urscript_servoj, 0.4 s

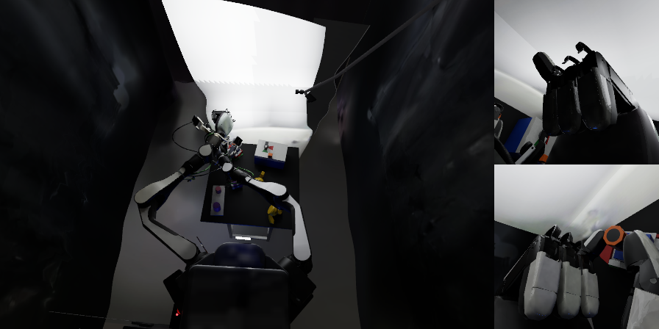R joints -16 -127 119 -98 -26 -42, 635 96 104, 52 -40 -75, -64 -77 -4, 18, tips 40 93 66, 43 50 71, 23 74 5, 38 72 -10, 49 71 -26. L joints -2 -66 70 99 18 39, 632 185 302, 58 30 -76, 70 -66 27, 46, tips 33 -108 76, 34 -37 78, 17 -76 7, 31 -76 -4, 42 -80 -24. Camera -171 -5 1272, 51 2 -86, 4 -100 0
servoj([-0.2799, -2.2177, 2.0743, -1.7146, -0.4496, -0.7310]) # right
rq_move(206) # right
set_thumb([0.040, 0.093, 0.066]) # right
set_index([0.043, 0.050, 0.071]) # right
set_middle([0.023, 0.074, 0.005]) # right
set_ring([0.038, 0.072, -0.010]) # right
set_little([0.049, 0.071, -0.026]) # right
servoj([-0.0389, -1.1573, 1.2277, 1.7202, 0.3158, 0.6838]) # left
rq_move(131) # left
set_thumb([0.033, -0.108, 0.076]) # left
set_index([0.034, -0.037, 0.078]) # left
set_middle([0.017, -0.076, 0.007]) # left
set_ring([0.031, -0.076, -0.004]) # left
set_little([0.042, -0.080, -0.024]) # left

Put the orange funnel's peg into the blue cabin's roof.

servoj([-0.2938, -2.2185, 2.0767, -1.7187, -0.4495, -0.7260]) # right
rq_move(255) # right
set_thumb([0.040, 0.094, 0.066]) # right
set_index([0.043, 0.049, 0.071]) # right
rq_move(114) # left
